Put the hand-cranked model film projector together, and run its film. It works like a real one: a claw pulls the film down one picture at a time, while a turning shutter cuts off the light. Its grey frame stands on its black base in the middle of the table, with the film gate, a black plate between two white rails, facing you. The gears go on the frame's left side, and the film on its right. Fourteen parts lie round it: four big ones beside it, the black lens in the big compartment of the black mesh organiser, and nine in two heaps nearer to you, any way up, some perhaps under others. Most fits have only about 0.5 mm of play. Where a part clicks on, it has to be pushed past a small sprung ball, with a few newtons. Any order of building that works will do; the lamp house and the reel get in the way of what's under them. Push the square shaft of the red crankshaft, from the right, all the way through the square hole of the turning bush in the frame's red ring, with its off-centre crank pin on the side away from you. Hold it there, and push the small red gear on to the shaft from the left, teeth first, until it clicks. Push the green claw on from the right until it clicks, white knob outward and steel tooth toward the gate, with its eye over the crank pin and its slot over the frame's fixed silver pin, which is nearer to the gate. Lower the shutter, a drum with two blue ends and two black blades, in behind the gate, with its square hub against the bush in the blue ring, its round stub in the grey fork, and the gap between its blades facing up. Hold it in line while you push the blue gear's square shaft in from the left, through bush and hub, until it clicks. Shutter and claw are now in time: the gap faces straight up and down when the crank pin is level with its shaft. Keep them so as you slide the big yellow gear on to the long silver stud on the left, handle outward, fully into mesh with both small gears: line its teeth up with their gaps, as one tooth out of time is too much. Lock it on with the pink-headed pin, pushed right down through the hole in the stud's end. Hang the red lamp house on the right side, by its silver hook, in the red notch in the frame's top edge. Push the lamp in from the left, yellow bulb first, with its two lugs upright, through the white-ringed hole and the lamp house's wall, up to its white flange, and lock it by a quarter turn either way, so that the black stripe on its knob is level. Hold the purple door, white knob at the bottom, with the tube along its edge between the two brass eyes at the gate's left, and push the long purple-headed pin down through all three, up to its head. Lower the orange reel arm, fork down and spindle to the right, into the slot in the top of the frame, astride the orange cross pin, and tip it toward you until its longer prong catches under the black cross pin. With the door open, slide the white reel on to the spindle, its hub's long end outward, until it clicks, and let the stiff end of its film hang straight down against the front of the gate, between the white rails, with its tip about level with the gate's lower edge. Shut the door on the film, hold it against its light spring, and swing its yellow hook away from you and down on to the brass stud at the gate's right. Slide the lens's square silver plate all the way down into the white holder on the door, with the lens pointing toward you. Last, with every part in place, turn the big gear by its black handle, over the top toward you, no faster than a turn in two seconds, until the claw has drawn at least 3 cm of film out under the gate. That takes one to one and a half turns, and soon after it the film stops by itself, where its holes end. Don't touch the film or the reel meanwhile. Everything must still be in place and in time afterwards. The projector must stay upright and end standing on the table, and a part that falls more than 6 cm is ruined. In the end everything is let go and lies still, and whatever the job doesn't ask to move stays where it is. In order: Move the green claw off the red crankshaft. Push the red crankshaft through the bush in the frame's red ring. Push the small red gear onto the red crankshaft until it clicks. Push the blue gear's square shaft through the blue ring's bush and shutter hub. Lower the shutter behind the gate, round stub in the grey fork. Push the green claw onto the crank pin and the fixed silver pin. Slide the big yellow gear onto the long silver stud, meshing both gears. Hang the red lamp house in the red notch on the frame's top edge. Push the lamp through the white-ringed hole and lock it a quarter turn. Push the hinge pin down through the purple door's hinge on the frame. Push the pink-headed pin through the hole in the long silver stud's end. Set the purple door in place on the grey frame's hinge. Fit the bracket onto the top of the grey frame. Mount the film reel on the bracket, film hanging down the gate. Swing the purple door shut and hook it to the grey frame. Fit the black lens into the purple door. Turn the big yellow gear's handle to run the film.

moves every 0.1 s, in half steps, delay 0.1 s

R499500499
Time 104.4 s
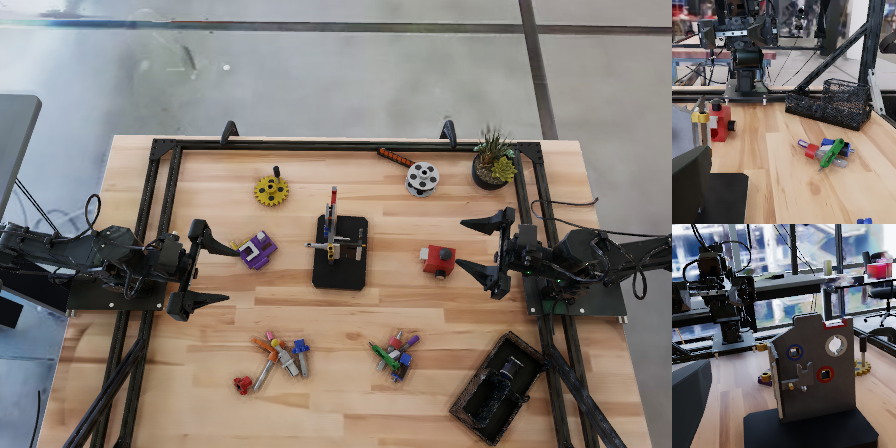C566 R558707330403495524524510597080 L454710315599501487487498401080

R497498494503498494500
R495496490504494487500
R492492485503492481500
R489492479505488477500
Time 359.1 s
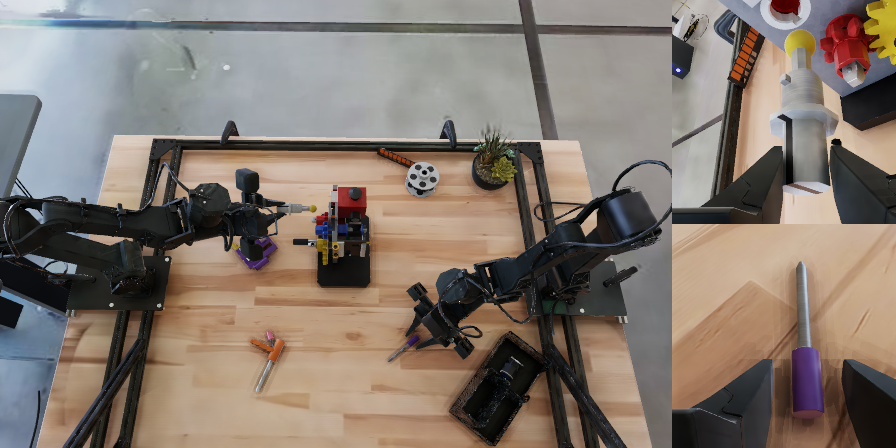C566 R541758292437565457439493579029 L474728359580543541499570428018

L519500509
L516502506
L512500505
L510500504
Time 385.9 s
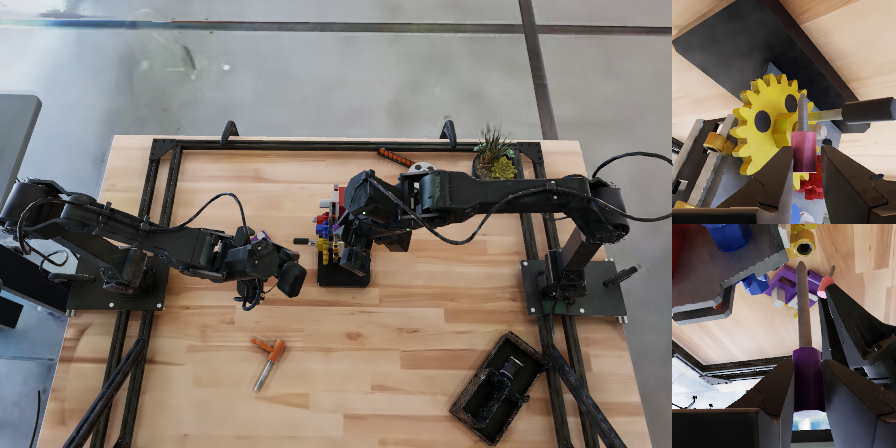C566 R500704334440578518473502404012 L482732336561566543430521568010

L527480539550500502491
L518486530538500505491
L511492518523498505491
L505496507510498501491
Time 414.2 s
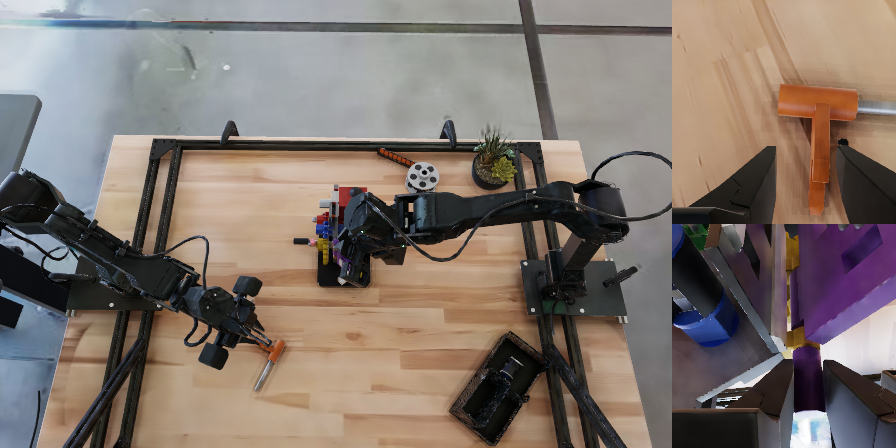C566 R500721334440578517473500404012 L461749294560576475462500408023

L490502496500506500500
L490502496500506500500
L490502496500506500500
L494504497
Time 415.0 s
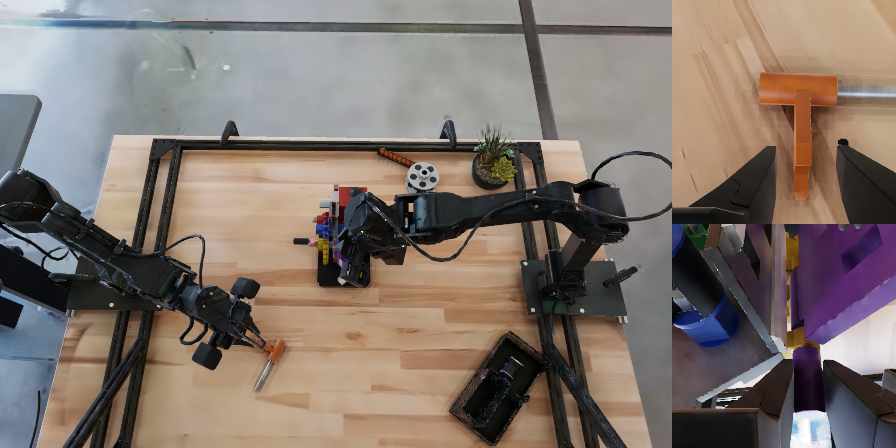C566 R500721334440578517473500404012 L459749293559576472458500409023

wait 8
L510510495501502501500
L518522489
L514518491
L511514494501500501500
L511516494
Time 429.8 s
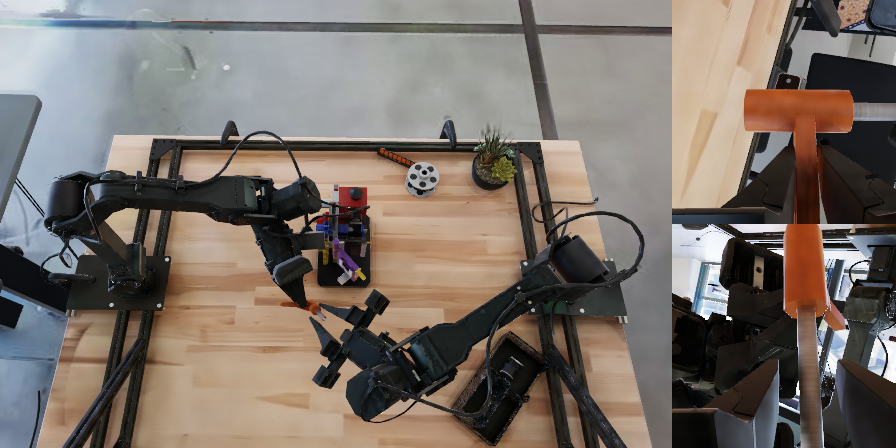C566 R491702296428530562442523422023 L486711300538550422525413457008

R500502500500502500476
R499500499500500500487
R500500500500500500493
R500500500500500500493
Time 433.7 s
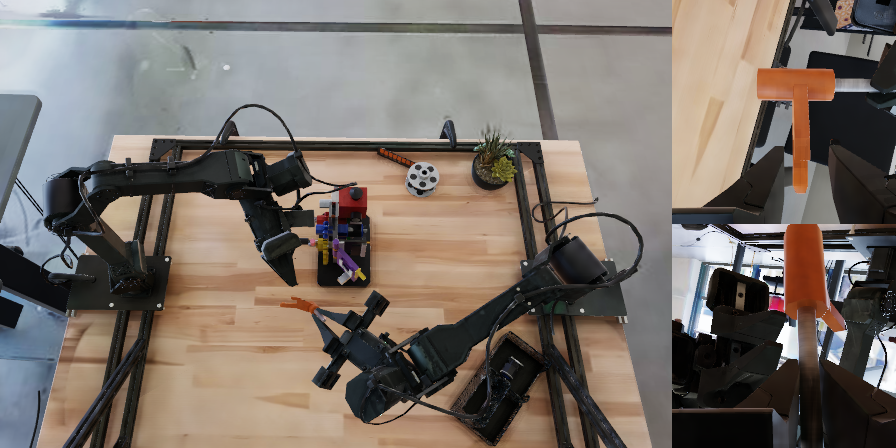C566 R492702296428530562441521422008 L482706309539549422525413457017

R524502503462508517493
R523502502462508517493
R524504500461508516493
R526504502461510516493
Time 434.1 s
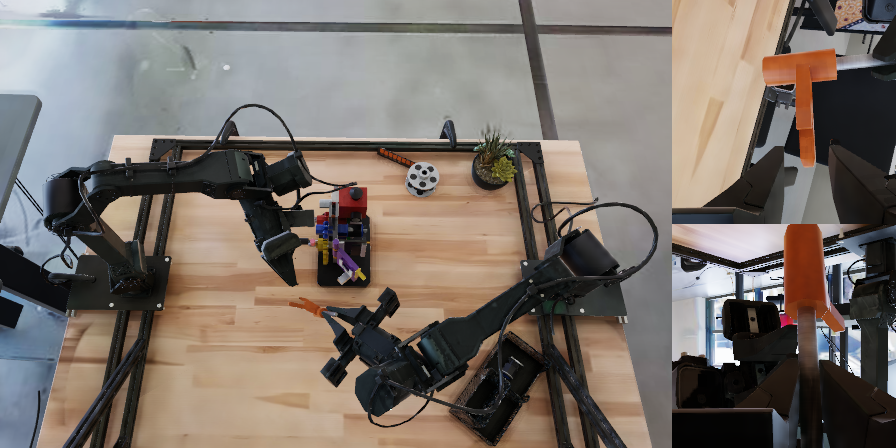C566 R497702297428538558435493424008 L482706309539549422525413457017

R527506503462512514493
R527506503462514514493
R524506506462512514493
R520506510464512513493
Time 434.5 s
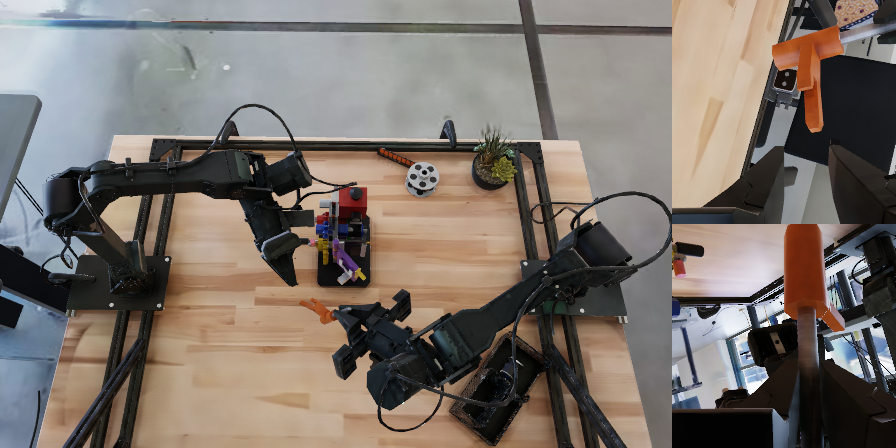C566 R502703297429545554431467436008 L482706309539549422525413457017

R515506516462514511493
R511504521462516511493
R505504524462516511493
R503502527464516513493
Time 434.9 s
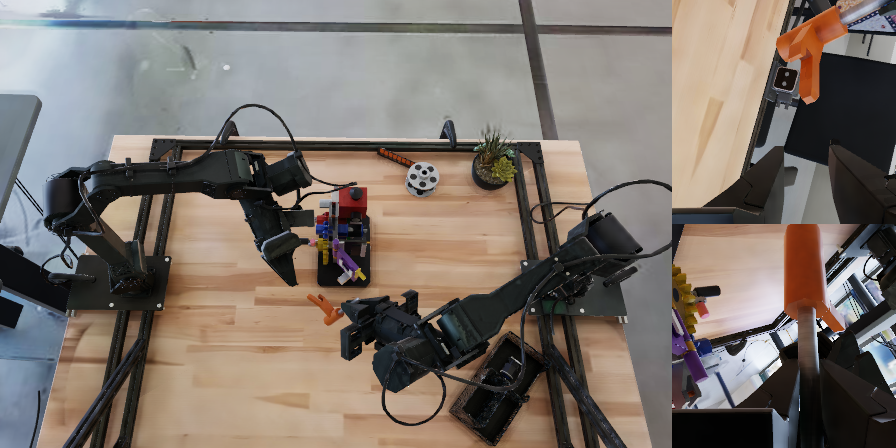C566 R504704301431553549428447455008 L482706309539549422525413457017

R501504528465518511493
R501504528464518510493
R503502527464518510493
R503500527464518510493
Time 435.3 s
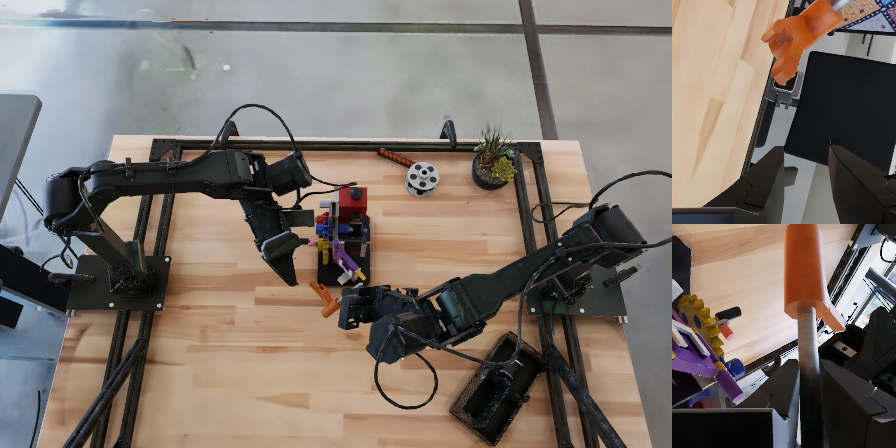C566 R504705307433559544428434479008 L482706309539549422525413457017

R502502524465518511493
R504500525465518511493
R505502524464518510493
R505500524464518510493
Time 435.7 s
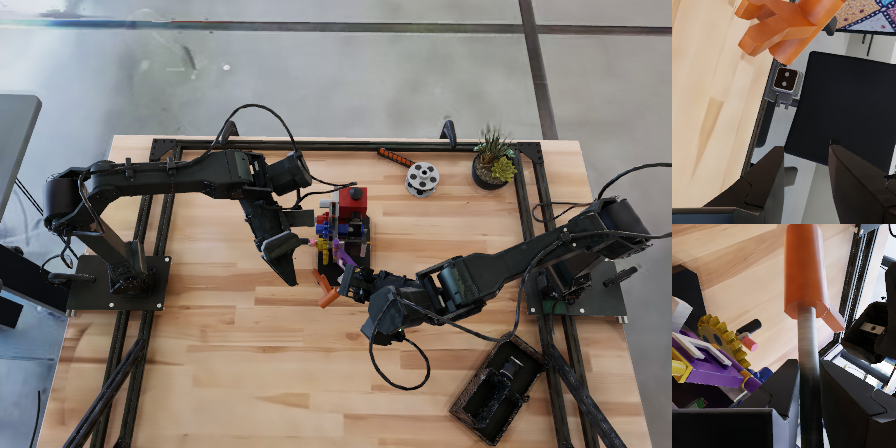C566 R505705312434564539431427502008 L482706309539549422525413457017

R505498524465520511493
R507498522466520510493
R507498522465520509493
R508498521465520509493
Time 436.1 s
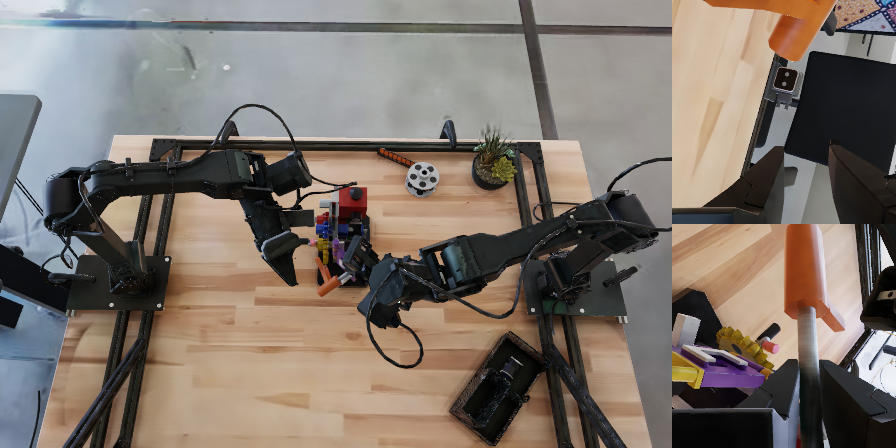C566 R506705316434568533439426530008 L482706309539549422525413457017

R509498522465520509493
R511498521465520509493
R509496519465520509493
R509496519465520509493
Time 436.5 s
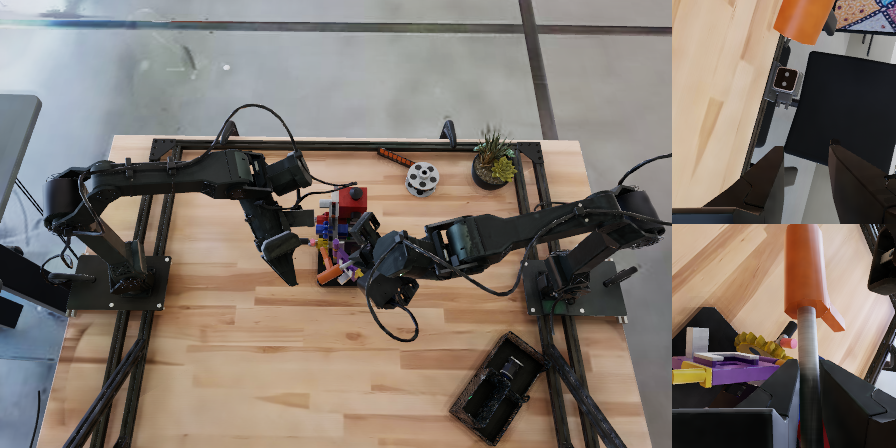C566 R508704321435571526450434555008 L482706309539549422525413457017

R511496518465520509493
R512496516465520509493
R511494515465520509493
R511494515466520507493
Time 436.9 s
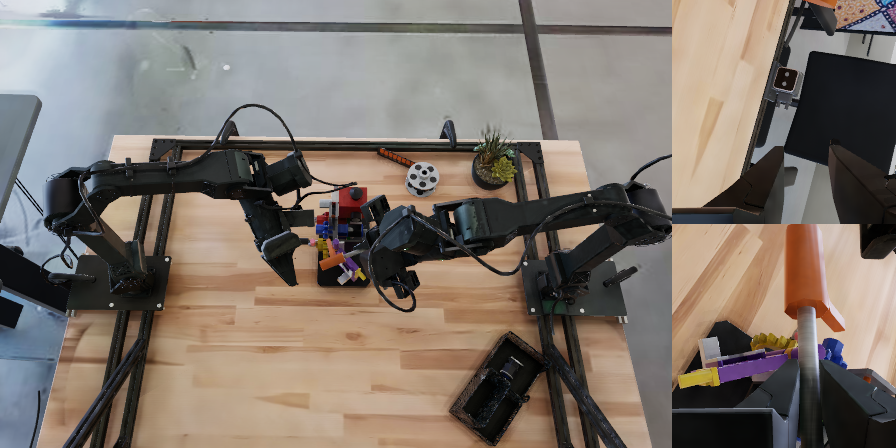C566 R510703325434573518465449578008 L482706309539549422525413457017

R512494516466522507493
R512494516465522506493
R512492514463520507493
R512492514463520507493
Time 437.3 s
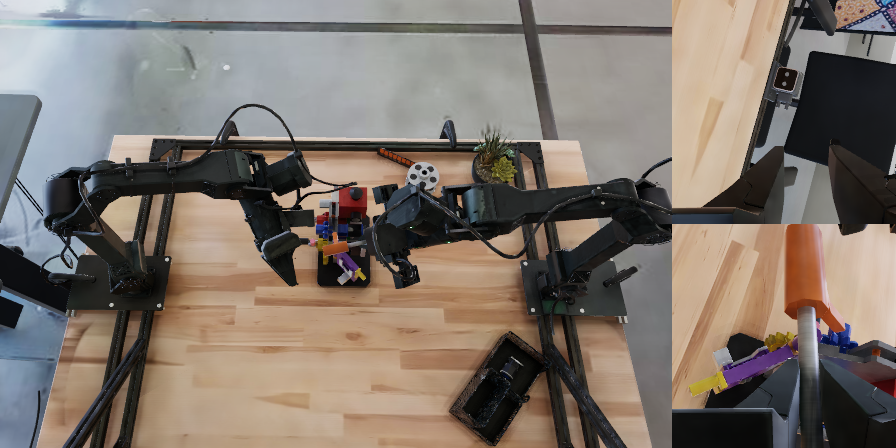C566 R513702328433573511481468593008 L482706309539549422525413457017

R513490512466520507493
R513490512468520506493
R508492515472516504493
R502494518478512504493
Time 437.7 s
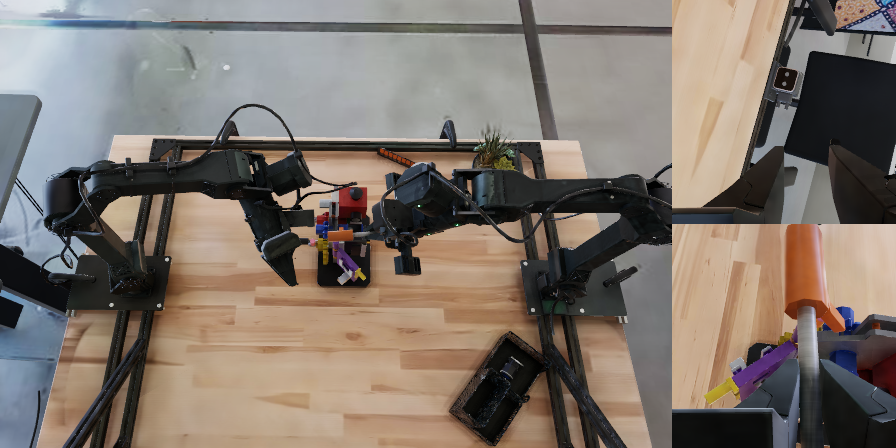C566 R515700331431572505496490599008 L482706309539549422525413457017

R498494514486508503493
R495496512493504502493
R492498512
R492502512497500500493
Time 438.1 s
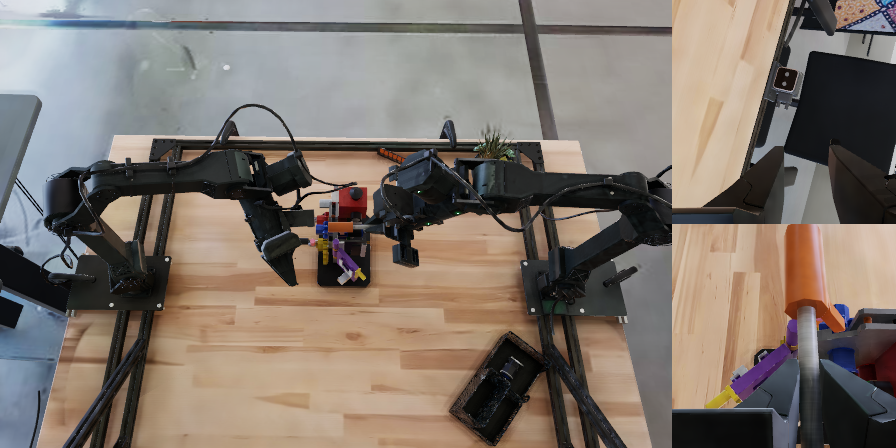C566 R514699334430571503500496600008 L482706309539549422525413457017

R492504512
R492502509
R493500507
R495500509499500501493
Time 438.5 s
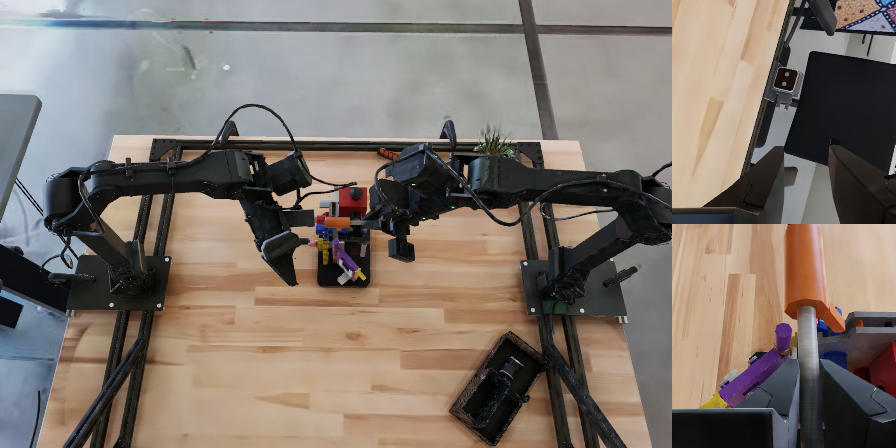C566 R513700336430572502500497600008 L482706309539549422525413457017

R495500509
R495500509
R495502509
R495502509499502501493
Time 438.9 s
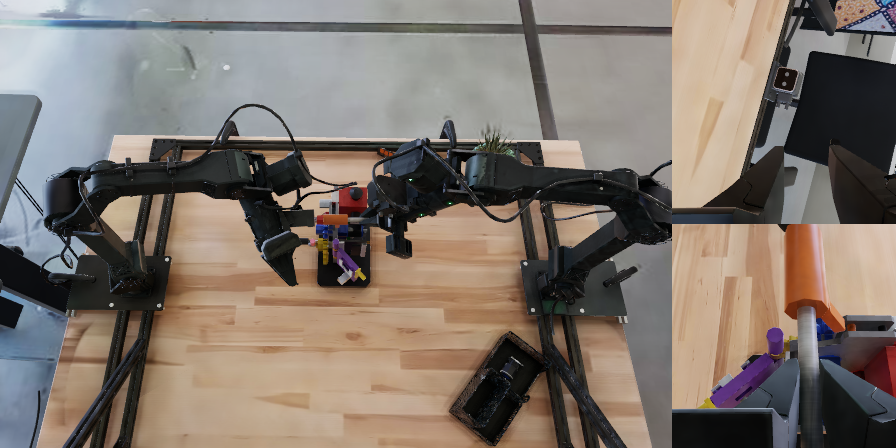C566 R512700338430571502501498600008 L482706309539549422525413457017

R493500507
R493502507
R493500507
R496500507
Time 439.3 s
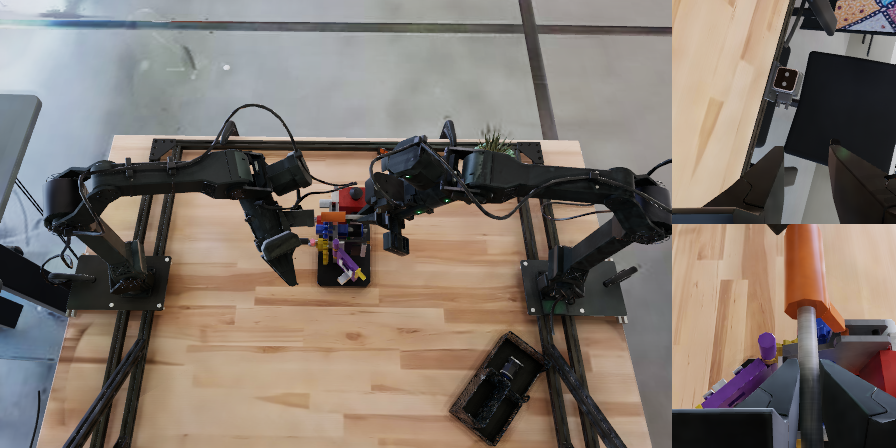C566 R511701339430571502502499600008 L482706309539549422525413457017

R495500506
R497500503
hold
hold
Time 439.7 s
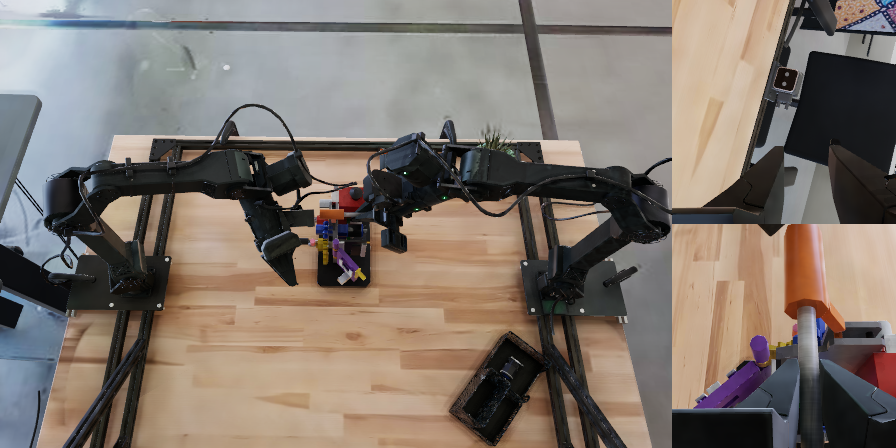C566 R510701340430571502502499600008 L482706309539549422525413457017

hold
R499504501
R499504504
R500508506497500500493
R500508503
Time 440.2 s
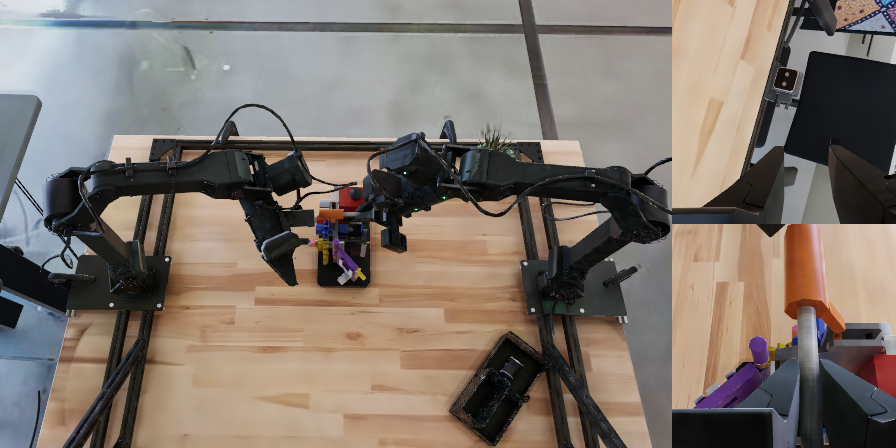C566 R510701341429571502501499600008 L482706309539549422525413457017

R500506503
R499508504
R499510504
R500508503
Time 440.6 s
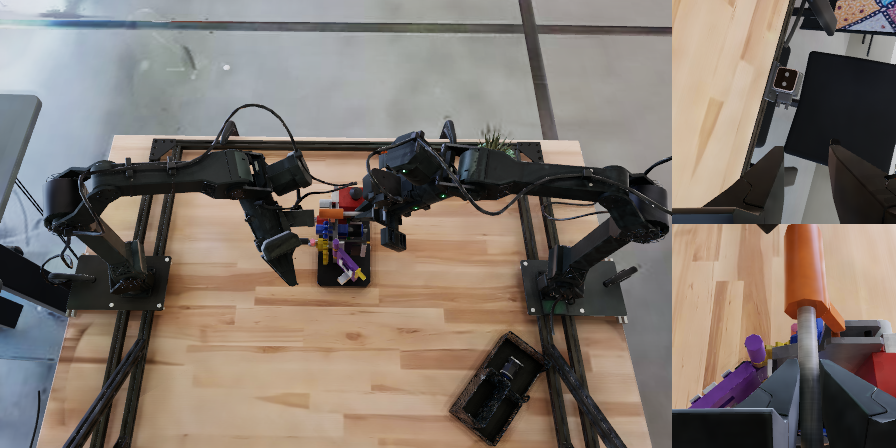C566 R510703341429571501502500600008 L482706309539549422525413457017

R500508503
R500508503
R502510504
R500508506
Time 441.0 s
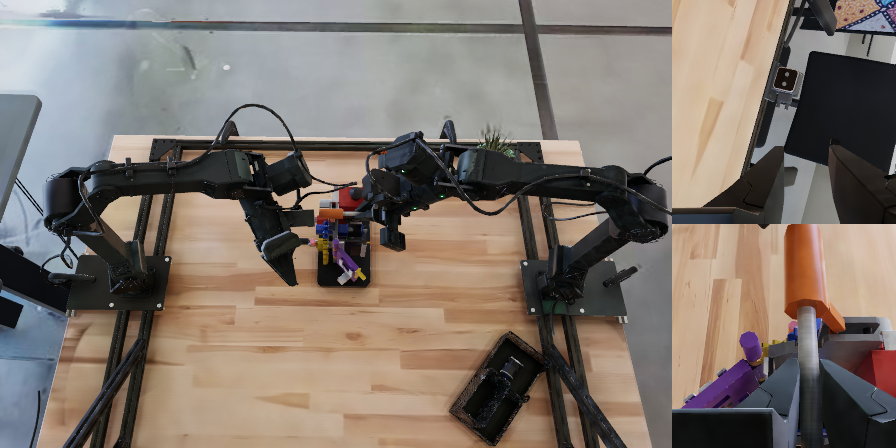C566 R510704342429570501501500600008 L482706309539549422525413457017

R500506503
hold
hold
hold
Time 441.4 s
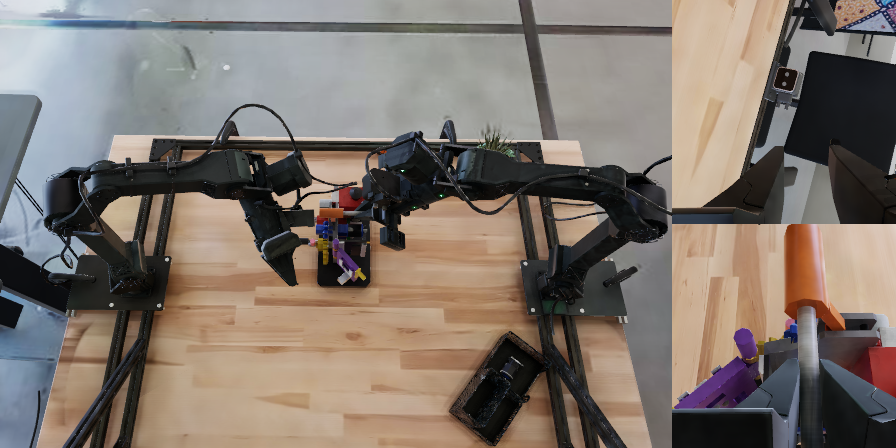C566 R510705343429571501502500600008 L482706309539549422525413457017

hold
R500504503
R500510503
R500510503
R499510504
R500510506
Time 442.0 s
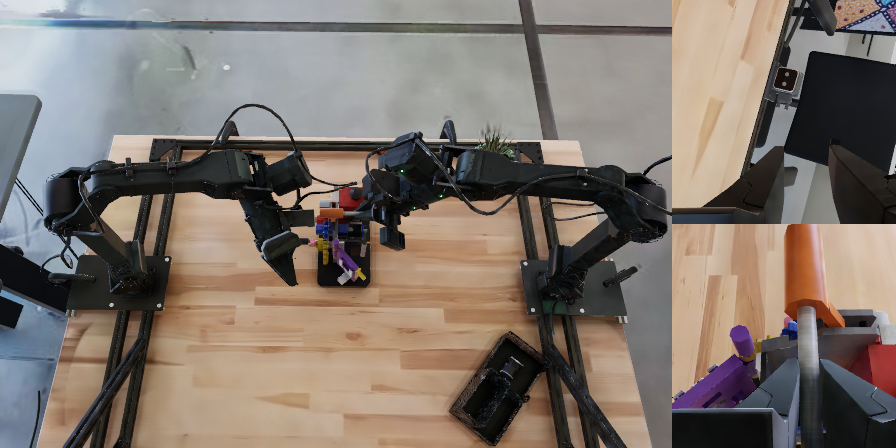C566 R510706343429571501502500600008 L482706309539549422525413457017

R500510506
R500510503
R500508503
R499508504
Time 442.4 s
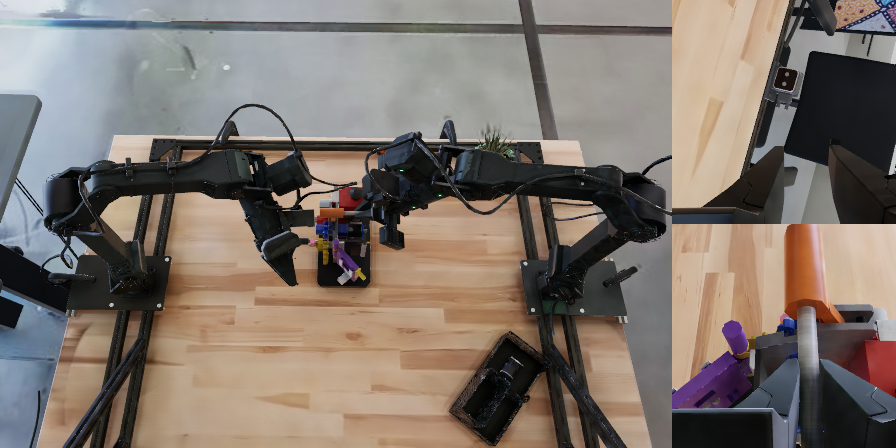C566 R510708344429571501502500600008 L482706309539549422525413457017

R499508504
R500506503
R500508506
R499510504
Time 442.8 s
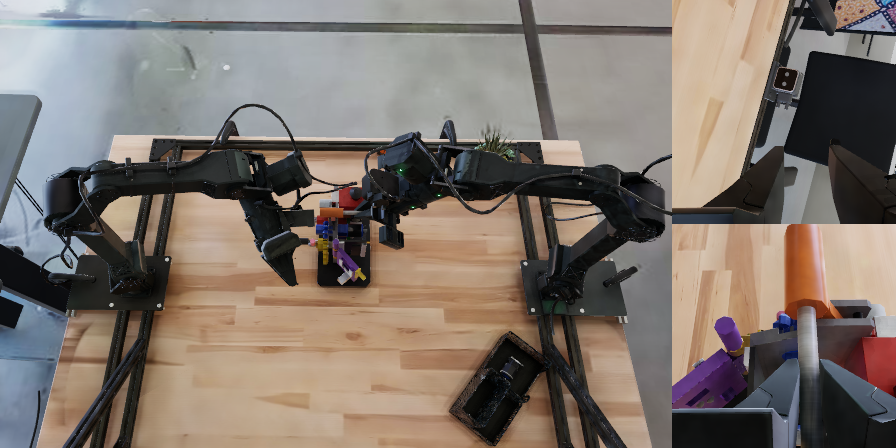C566 R510709345429571501502500600008 L482706309539549422525413457017

R500510503
R500506503
R500504503
hold
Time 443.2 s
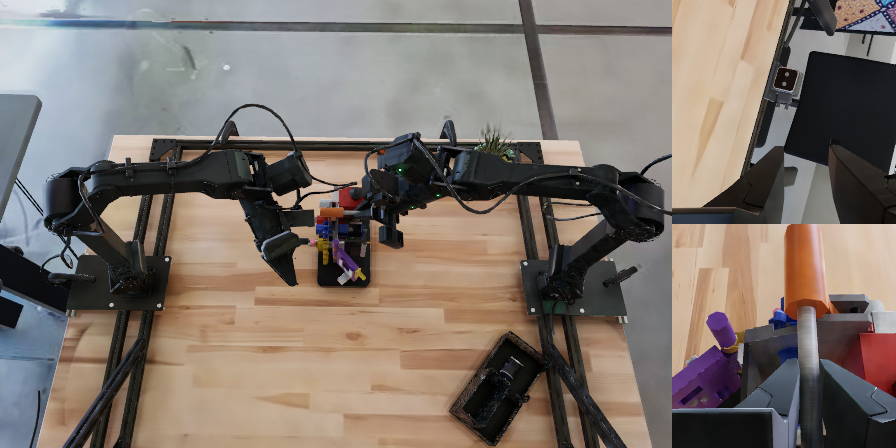C566 R510710346429571501502500600008 L482706309539549422525413457017

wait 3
R500502497514500499493
R500502494527500500493
R500506494533502500493
R500506494531502499493
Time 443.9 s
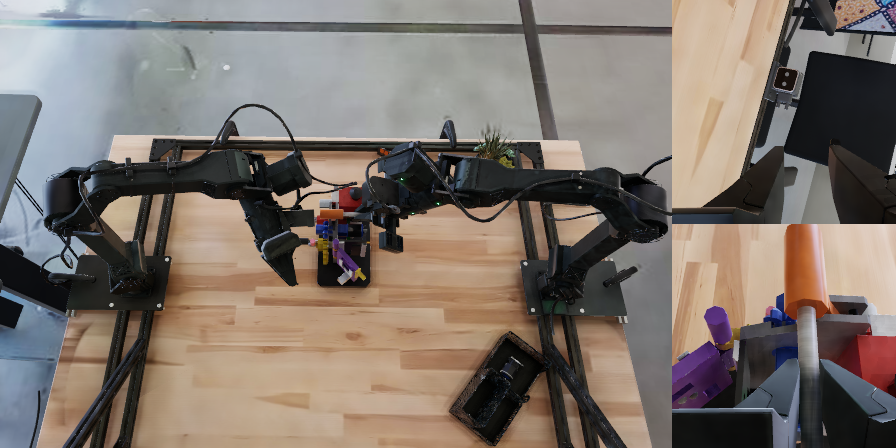C566 R510711345429570511501486599008 L482706309539549422525413457017

R500502497520502499493
R500502497520500499493
R498504496525500499493
R498504496520502499493
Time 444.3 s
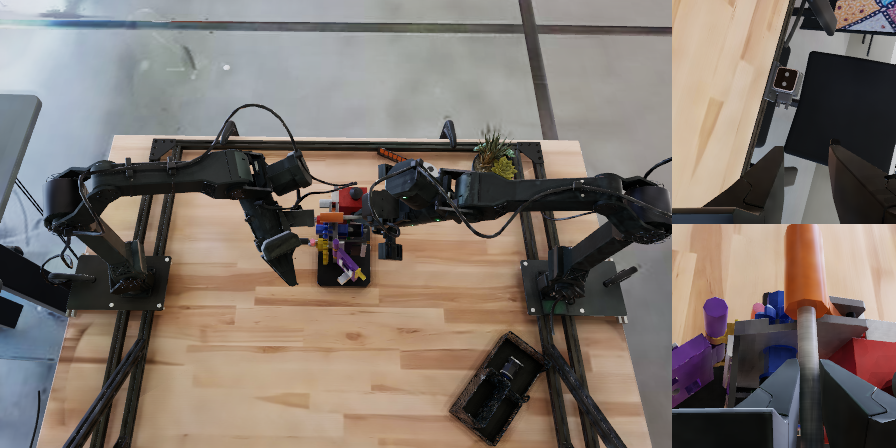C566 R510711344430567522501470595008 L482706309539549422525413457017

R501502499508500500493
R500500500
hold
hold
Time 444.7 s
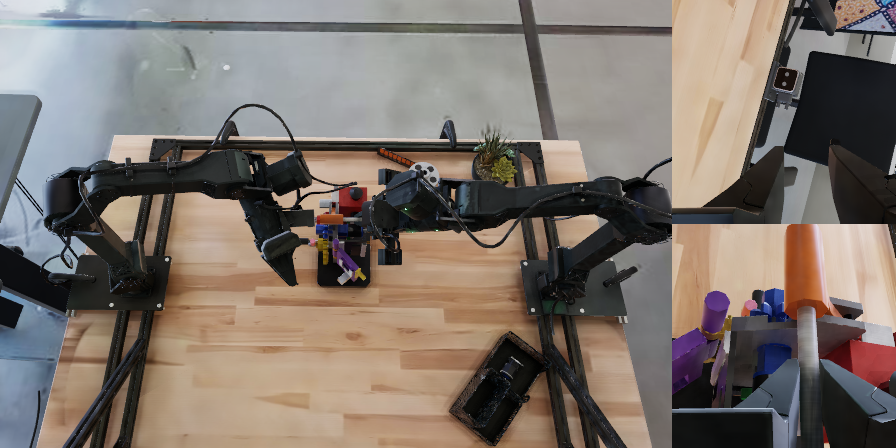C566 R510712343430566525501466594008 L482706309539549422525413457017

hold
R500502500500500500533
R500502500500500500533
R500500500500500500526
R500498500500500500507
hold
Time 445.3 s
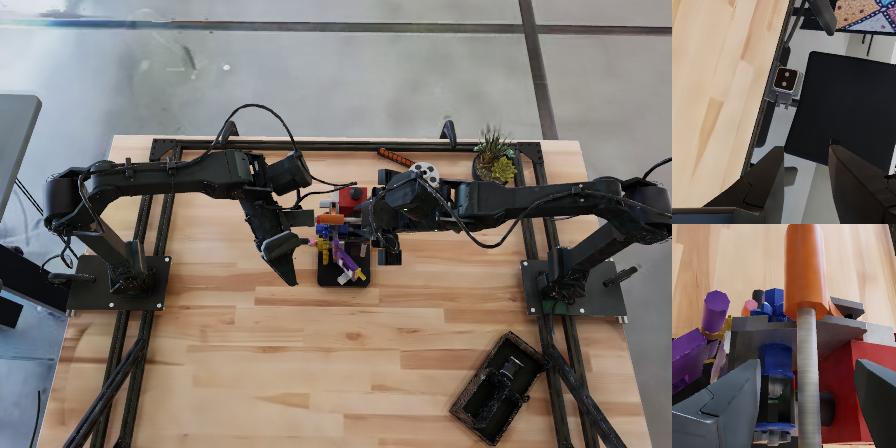C566 R510712343430566525501466594039 L482706309539549422525413457017

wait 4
R506490497
R511480494
R508484494
R508482494501500499500
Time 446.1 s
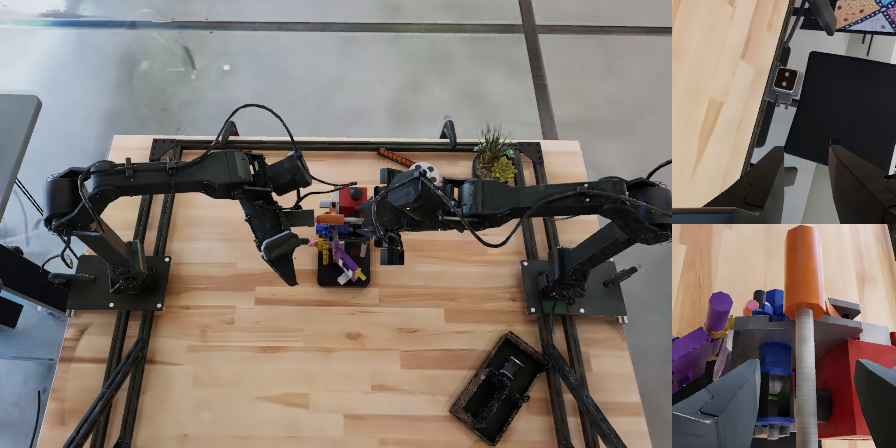C566 R511710343430567525500466594039 L482706309539549422525413457017

R510476495503500497500
R513470495504500496500
R508478497
R507478504507496490500
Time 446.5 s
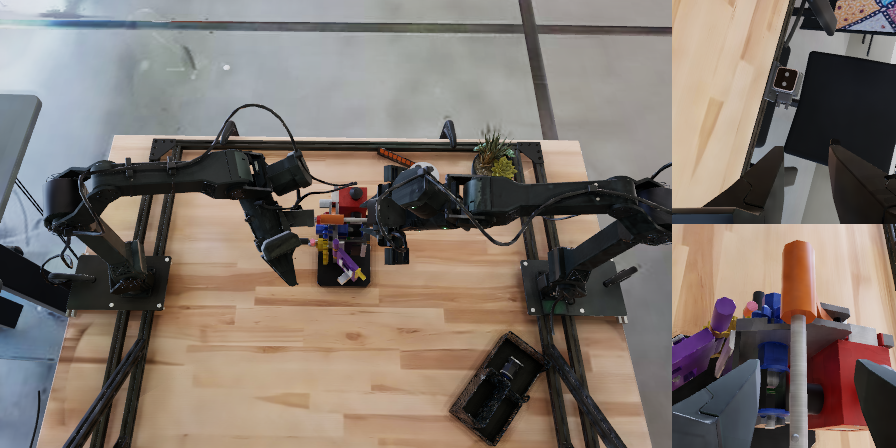C566 R513705342431568526499464593039 L482706309539549422525413457017

R505476510511494483500
R505472513513494480500
R505484510508496486500
R506482508508496486500
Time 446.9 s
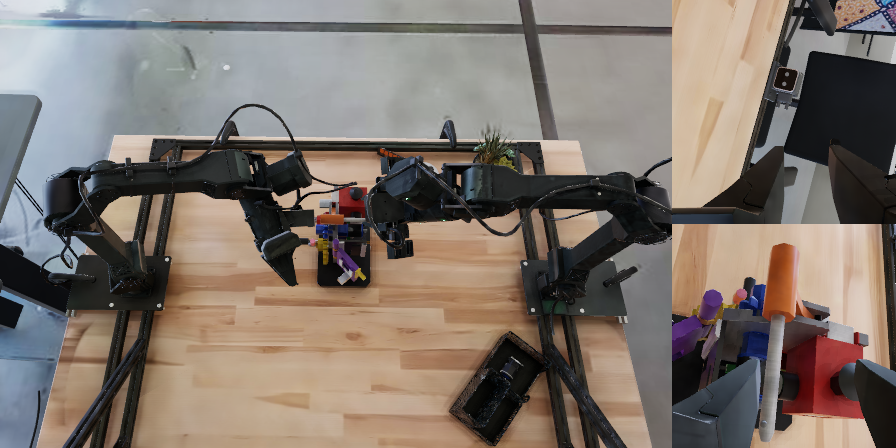C566 R514701343437573528492459591039 L482706309539549422525413457017

R509480508511494483500
R512474511512492481500
R509482508508494486500
R510482507508494486500
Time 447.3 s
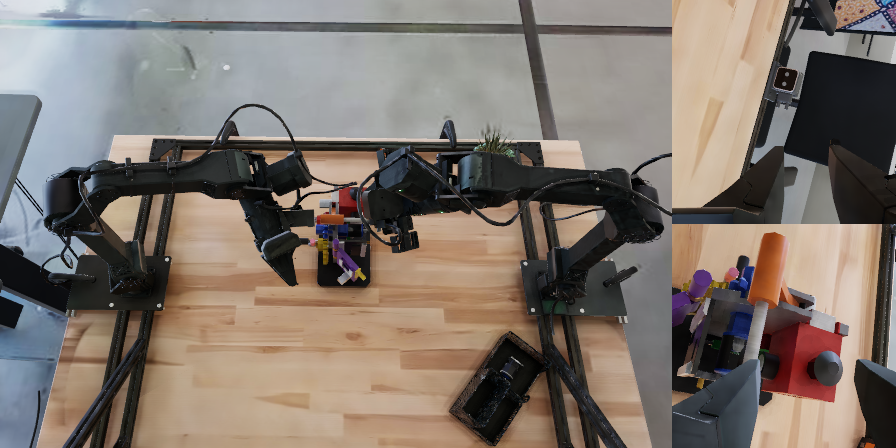C566 R515697345445578530483454587039 L482706309539549422525413457017

R514480508509494484500
R519476509510492480500
R514482508509494484500
R516482506508494486500
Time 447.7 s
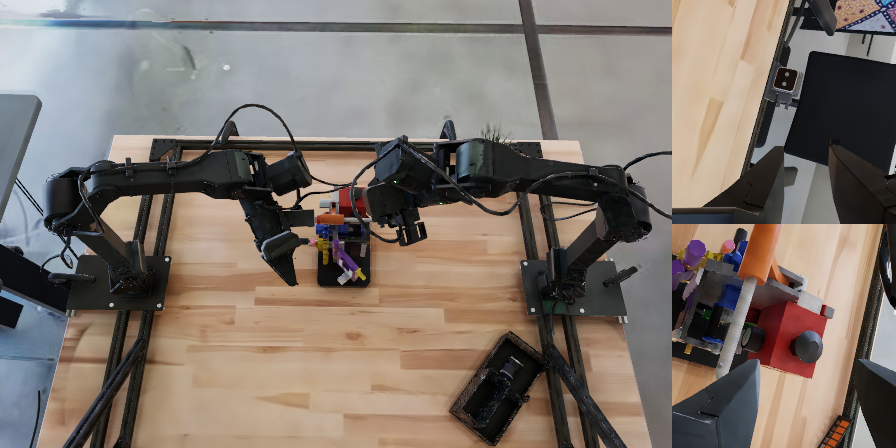C566 R518693347452582532473452583039 L482706309539549422525413457017

R519484506508494483500
R520478508508492483500
R520482508508492483500
R523482508508492483500
